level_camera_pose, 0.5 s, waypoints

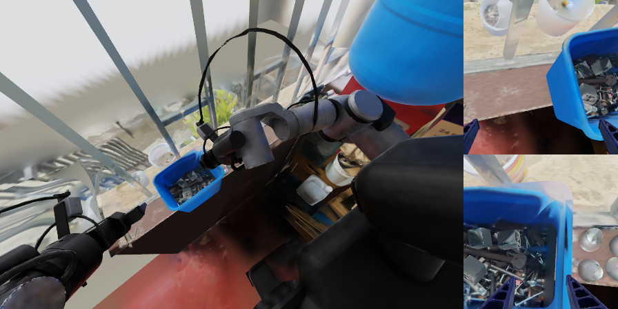R -86 533 294, -49 82 31, 70 15 70, 44. L -299 489 95, -6 76 65, 86 -29 43, 103. Camera 733, -1 86 51, 100 1 0
R479633324451582531570515570044 L425622274494576565586471543103

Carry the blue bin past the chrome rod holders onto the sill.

R483632327456580540574507567050
